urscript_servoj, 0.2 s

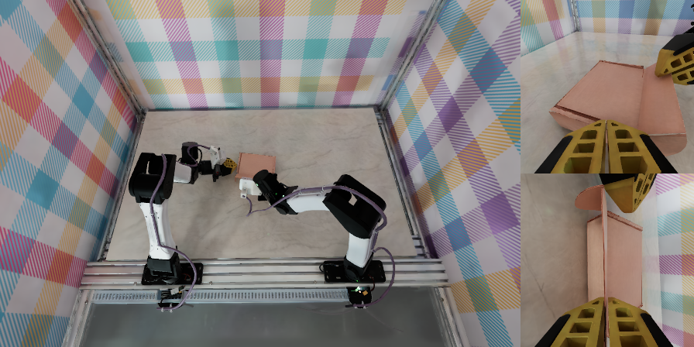R joints 51 105 50 15 23 -53, 336 4 62, 74 29 -60, 65 -8 76, 1. L joints -6 122 55 30 67 35, 402 110 57, 21 -95 -25, -98 -21 1, 0. Camera -162 0 963, 50 0 -86, -1 -100 -1
servoj([0.8929, 1.8394, 0.8712, 0.2631, 0.4050, -0.9214]) # right
rq_move(253) # right
servoj([-0.1009, 2.1308, 0.9553, 0.5160, 1.1733, 0.6174]) # left
rq_move(255) # left

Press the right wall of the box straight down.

rq_move(255) # right
servoj([-0.1100, 2.1401, 0.9508, 0.5226, 1.1646, 0.6145]) # left
